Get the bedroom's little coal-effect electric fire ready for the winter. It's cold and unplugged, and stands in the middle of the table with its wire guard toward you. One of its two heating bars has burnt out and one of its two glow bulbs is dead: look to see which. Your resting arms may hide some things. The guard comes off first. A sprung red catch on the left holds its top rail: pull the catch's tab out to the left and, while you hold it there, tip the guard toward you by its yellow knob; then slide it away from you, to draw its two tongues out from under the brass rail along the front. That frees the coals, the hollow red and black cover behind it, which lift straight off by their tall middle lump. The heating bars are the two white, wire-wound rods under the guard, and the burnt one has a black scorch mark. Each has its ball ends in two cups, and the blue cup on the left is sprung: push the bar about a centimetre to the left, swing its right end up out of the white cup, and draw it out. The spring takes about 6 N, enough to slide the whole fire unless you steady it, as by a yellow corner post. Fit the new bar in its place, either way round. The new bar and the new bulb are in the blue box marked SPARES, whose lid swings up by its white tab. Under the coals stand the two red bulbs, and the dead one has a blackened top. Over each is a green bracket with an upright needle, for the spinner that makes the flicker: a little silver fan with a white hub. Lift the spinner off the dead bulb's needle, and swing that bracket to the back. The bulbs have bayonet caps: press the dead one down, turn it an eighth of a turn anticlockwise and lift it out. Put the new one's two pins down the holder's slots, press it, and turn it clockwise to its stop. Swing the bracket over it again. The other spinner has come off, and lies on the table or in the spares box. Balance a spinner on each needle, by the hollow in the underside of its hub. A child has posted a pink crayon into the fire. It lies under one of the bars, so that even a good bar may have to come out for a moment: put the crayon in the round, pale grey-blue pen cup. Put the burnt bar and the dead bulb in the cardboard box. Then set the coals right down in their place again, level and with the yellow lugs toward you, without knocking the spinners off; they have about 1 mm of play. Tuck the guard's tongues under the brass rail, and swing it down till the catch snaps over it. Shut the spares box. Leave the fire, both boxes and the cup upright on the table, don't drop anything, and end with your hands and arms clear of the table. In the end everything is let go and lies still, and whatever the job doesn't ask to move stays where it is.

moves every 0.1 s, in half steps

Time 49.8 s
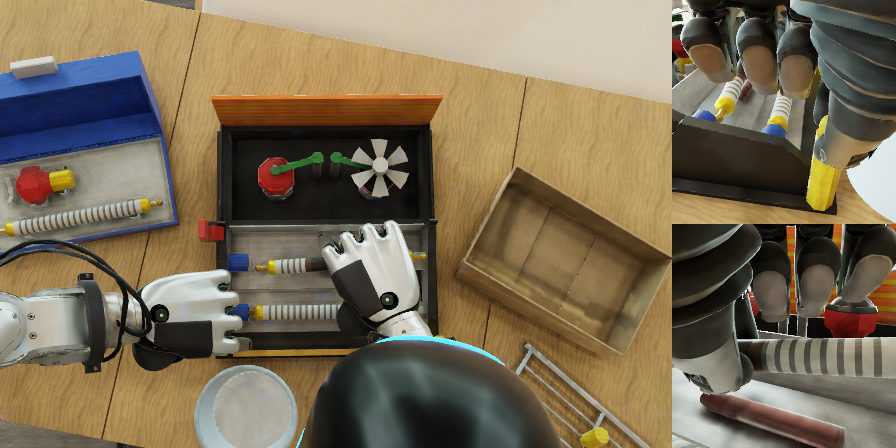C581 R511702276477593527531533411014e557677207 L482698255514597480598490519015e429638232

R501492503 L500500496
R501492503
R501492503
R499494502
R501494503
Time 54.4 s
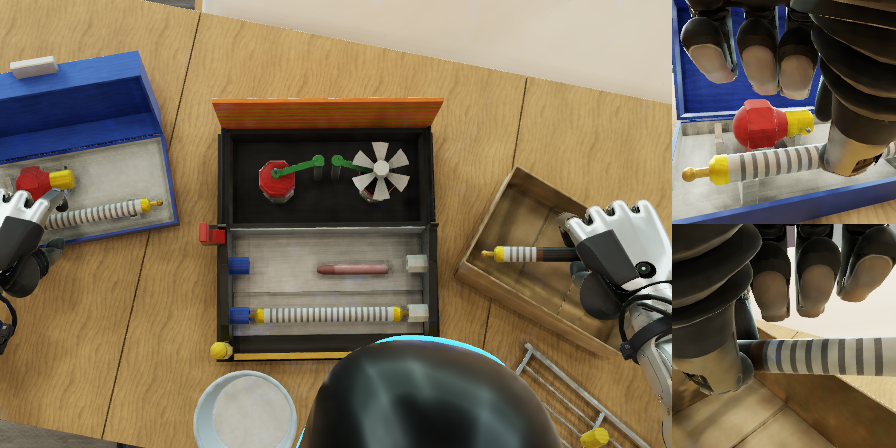C581 R565689277488599506519508402014e578656203 L442701284528593523507475597025e429642218

R513490506 L476496508503494508500
R513490506 L475496510503492508500
R509492504 L477496511503492508500
R505494503 L477496511503494508500
R502498501 L478496509503494508500
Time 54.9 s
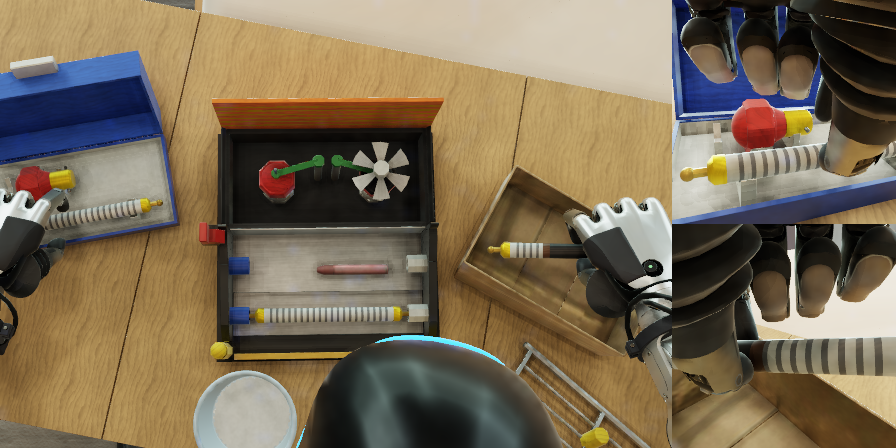C581 R567688277489599507518509402014e579656203 L442701284528593523507475597025e429642218

L475496510503494508500
L475494510503494508500
L475494510503492508500
L477494511503494508500
L476494513503494508500
L474496512503492508500
L472496511503492508500
L473496509503492508500
L473496509503492508500
R503522499 L475496510503492508500
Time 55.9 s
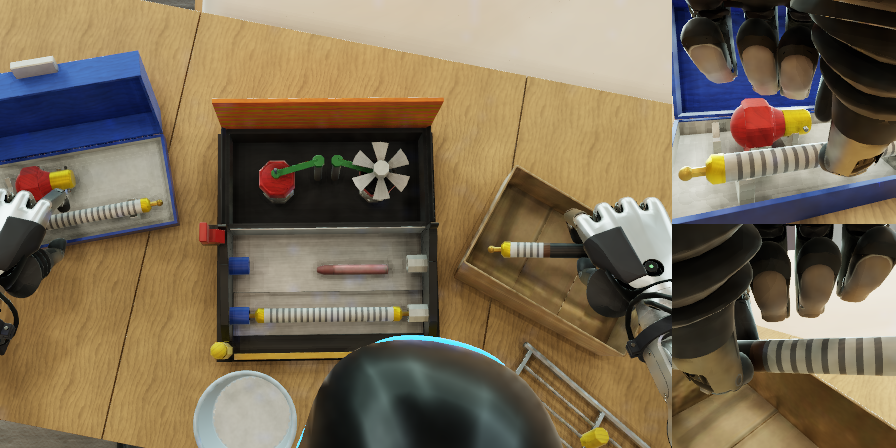C581 R567688277489599507517509402014e578656203 L443701284528593522507475597025e429642218

R503542499 L475494510503494508500
R502562496 L475494510503494508500
R498566495 L475496510503494508500
R498566495 L474494512503492508500
R497564496 L473496509503492508500
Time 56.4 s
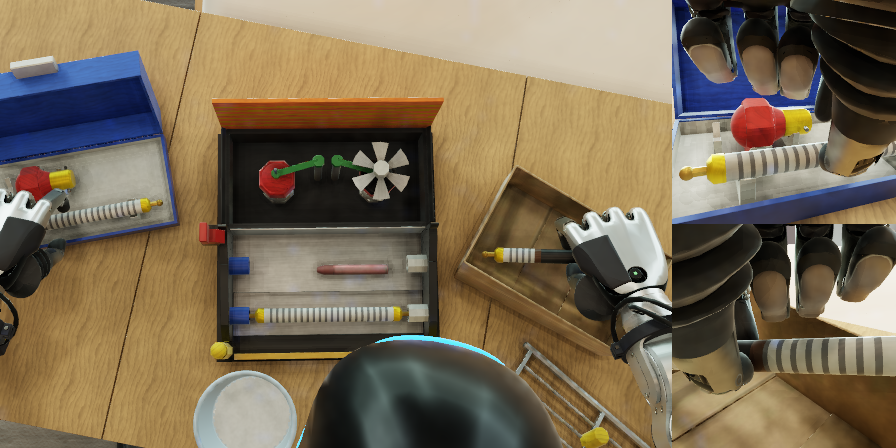C581 R568699277488599508516510402014e577660204 L442701284528593522507475597025e429642218

R497552496 L475494510503492508500
R495542496 L475494510503494508500
R495524496 L475494510503494508500
R495512497 L474496512503494508500
R494504499497498501515 L472496511503492508500
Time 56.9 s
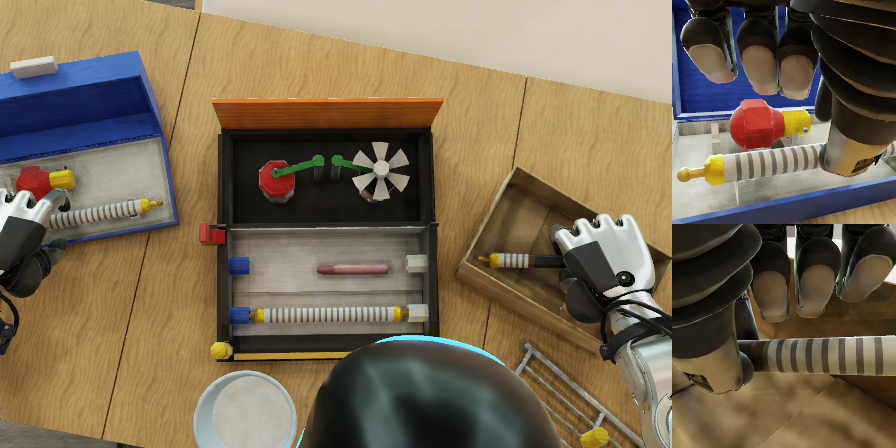C581 R568705277489599507516509402014e575662205 L443701284528593522507475597025e429642218

R494502499497498501515 L473496509503492508500
R494504499497498501511 L475494510503494508500
R493504497 L475494510503494508500
R495504497 L475494510503494508500
R495504497 L475494510503492508500
R495502497 L475494510503492508500
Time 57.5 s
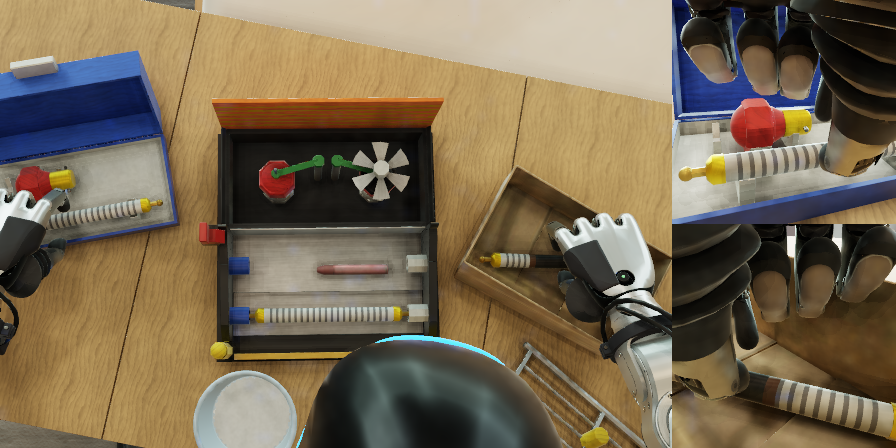C581 R568705277489599507516508402021e575662205 L443701284528593522507475597025e429642218

R495502497 L474494512503494508500
R494502499 L474496512503494508500
R494502499 L472496511503492508500
R495502497 L473496509503492508500
R495504497 L475494510503494508500
R495502497 L475494510503494508500
R494502499 L475494510503494508500
R494502499 L475494510503492508500
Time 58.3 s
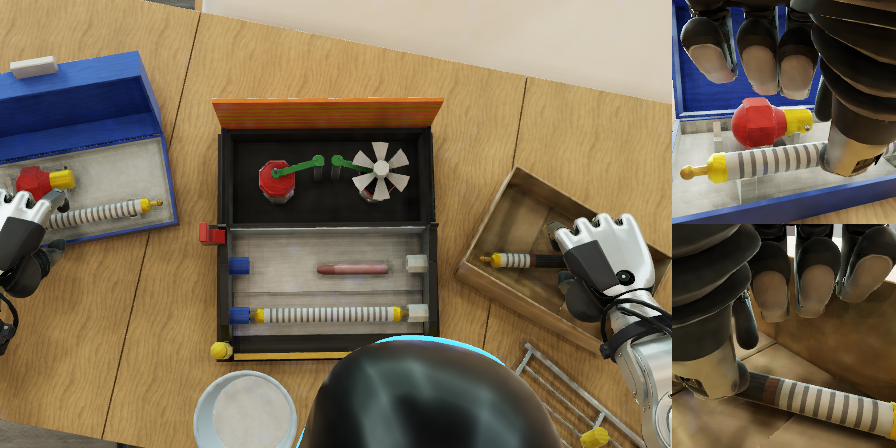C581 R568705277489599507516508402021e575662205 L442701284527594522507475597025e429642218

R495502497 L475494510503494508500
R495502497 L480494510504494506500
R495502497 L480496508502494505500
R494502499 L480496508502494505500
R494502499 L480496508502494505500
R495502497 L480496508502494505500
R495504497 L480496508502494505500
R495502497 L480496508502496505500
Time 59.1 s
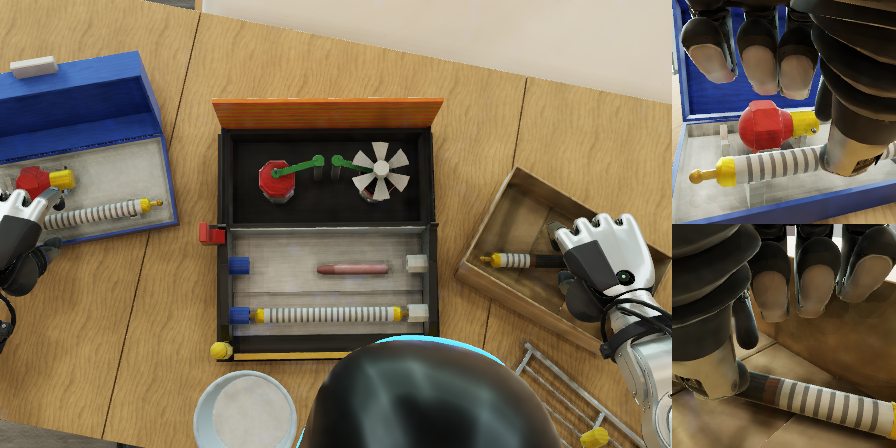C581 R568705277489599507516508402021e575662205 L441701285526594523506475597025e429642218

R494502499 L484496506
R494502499 L491496505
R495502497 L495496506
R495502497 L496496505
R495502497 L496496505
R494502499 L496496505
R494502499 L496496505
R494502499 L496496505
R494502499 L496496505
R494502499 L496498503
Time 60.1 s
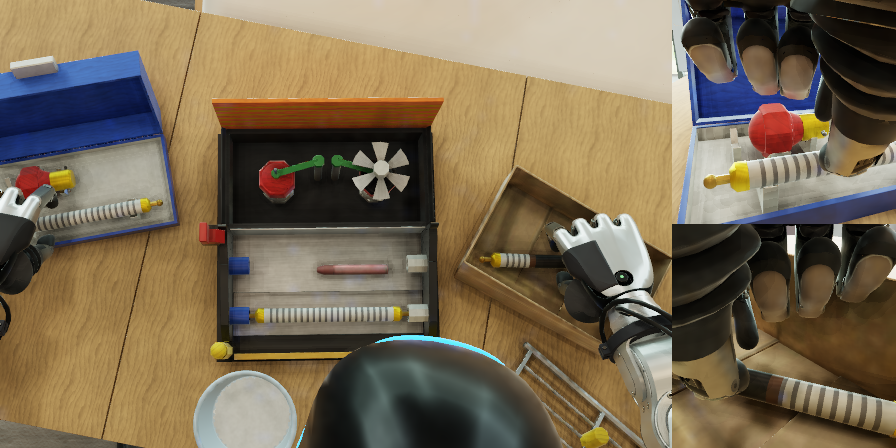C581 R567705277489599506517508402021e575662205 L440701285524594523505475597025e429642218

hold
hold
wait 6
R500468500 L501504503
R502436501 L501510503502498501500
R499408502 L499516502
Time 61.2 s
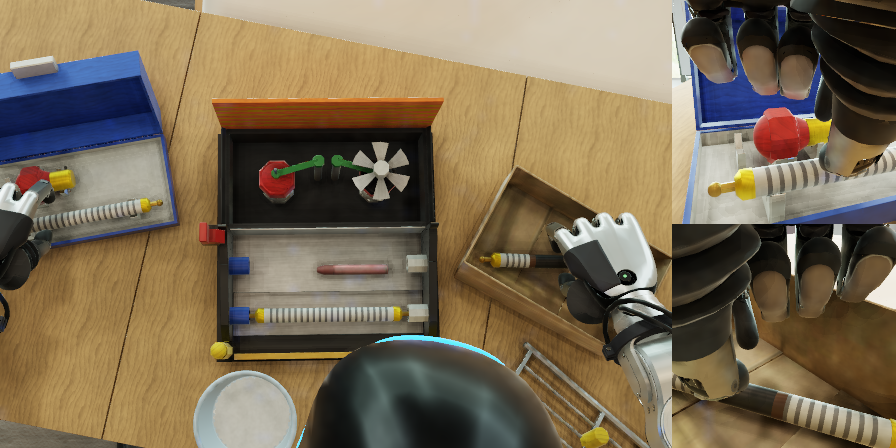C581 R567702276489599505518506402021e576660204 L439700286524594525505473596025e429642219

R497400505 L502522496
R456420499505484509500 L503524495499502502500
R416440495504466515500 L507524495
R384462488502452519500 L506524496
R371474482500448518500 L506524496500502500500
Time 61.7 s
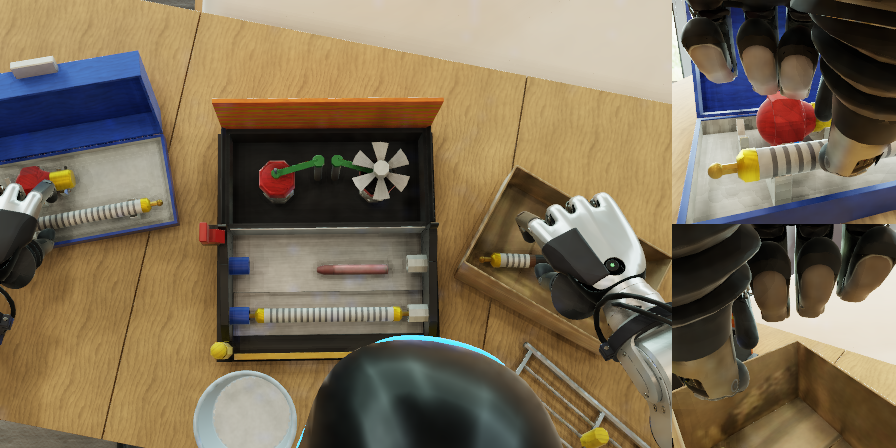C581 R553685276481598505535512407021e578657206 L439704287522594526505472596025e431645221

R366496479497450512500 L505518494
R366512479497452505500 L506514492
R373546483498458490500 L506508492498502499472
R383572485500462478500 L508506493498502499472
R410580489501472476500 L509494495499500497491
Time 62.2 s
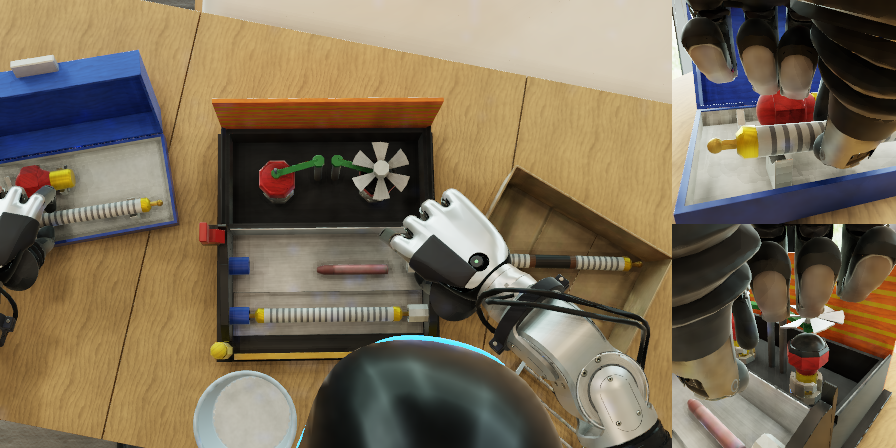C581 R525689275481598501563513423021e573665215 L439706287522594527505472596013e431645221

R436576494502480477500 L507482495498500499491
R473566496501490485500 L507460490498500499491
R489552499502494492500 L506442487
R498530499 L510454494
R496514498 L512474503
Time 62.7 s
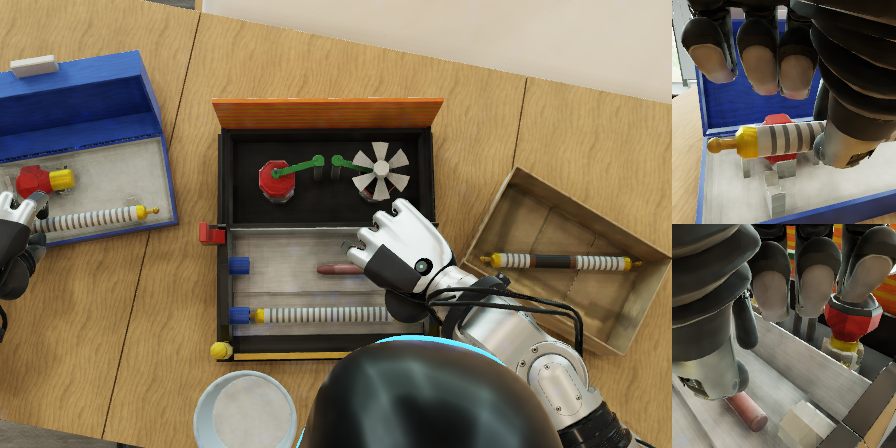C581 R520700275490599501568508428021e568669218 L439698284521594525506473596013e428640216

R495504497 L507494503
R495502497
R495500497
R495500497
R495500497
R495502497
R495500497
R496500498
R496500498
R496502498
R496502498
R496502498
R493484497499486502507
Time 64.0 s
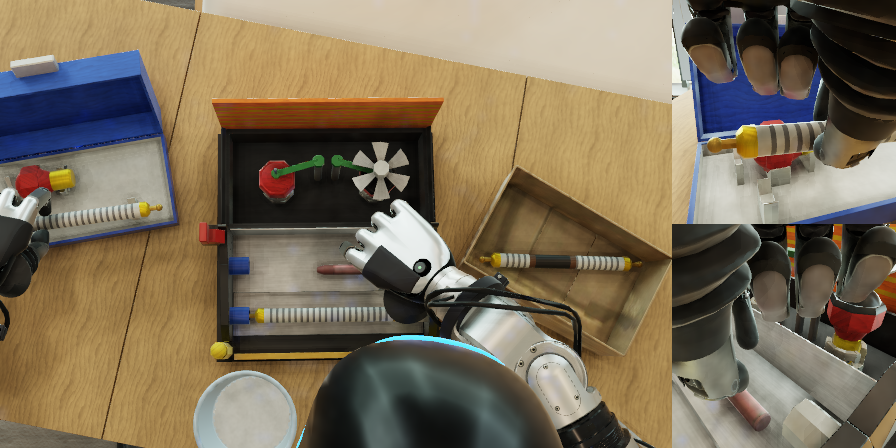C581 R520701274490599501569508428021e568669218 L440698285522594526506472596013e428640216

R489468495499474502507
R490480493499476502505
R495504491497486501500
R500522496497496501500
R502526501
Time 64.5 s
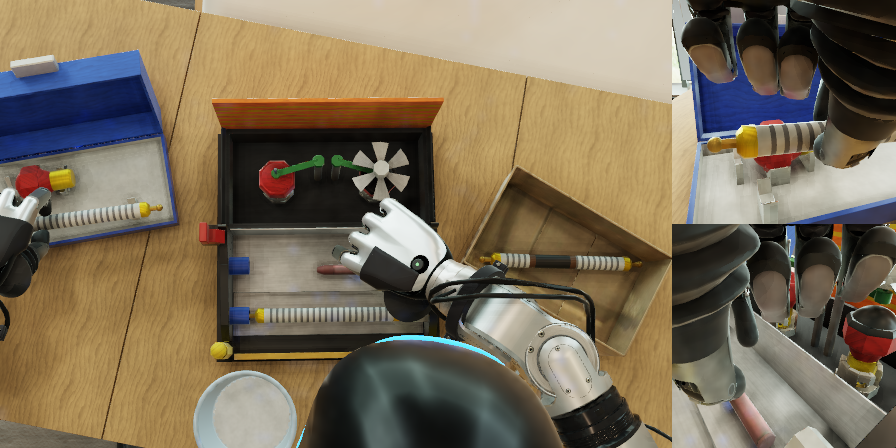C581 R519699274489599500577508437026e569668221 L440698284522594526505472596013e428640216

R500520500
R501510498
hold
hold
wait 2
R502512501
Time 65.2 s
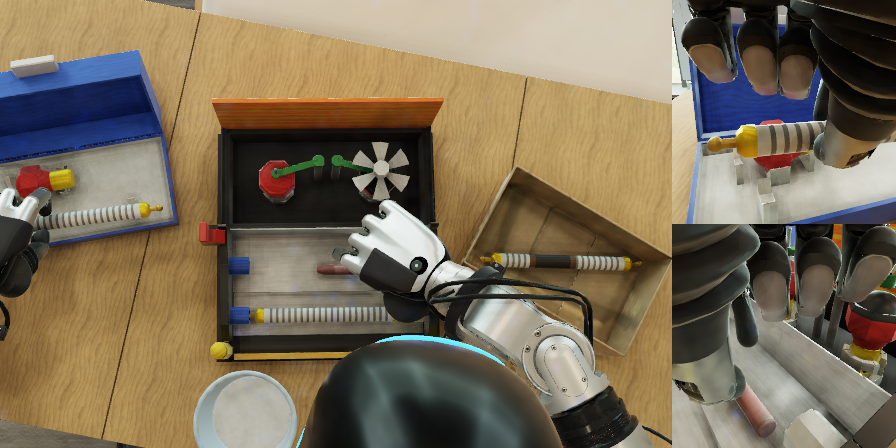C581 R519701274489599500577509437026e568668221 L440698284522594526505472596013e428640216

R503522504
R503530504
R501532503498502499500
R503532504
R503534504
